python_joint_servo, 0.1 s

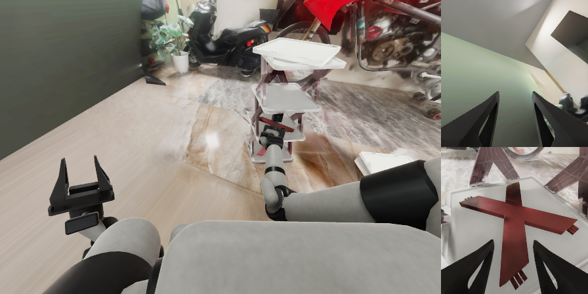R joints -5 -25 17 -81 -23 20 7, 703 -216 215, 86 -30 -41, -32 -95 1, 55. L joints 51 5 47 -136 16 -63 -12, 255 361 488, 57 -4 82, 52 -75 -40, 46. Torso joints 11. Base. Camera 64 58 733, 70 2 -71, 2 -100 -1
right.servo_j([-0.087, -0.432, 0.303, -1.407, -0.394, 0.352, 0.116])
right.gripper.move(0.055)
left.servo_j([0.883, 0.096, 0.828, -2.365, 0.284, -1.108, -0.211])
left.gripper.move(0.046)
torso.move(0.011)
base.move(0.000, 0.000, 0.000)

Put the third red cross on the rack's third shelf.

right.gripper.move(0.062)
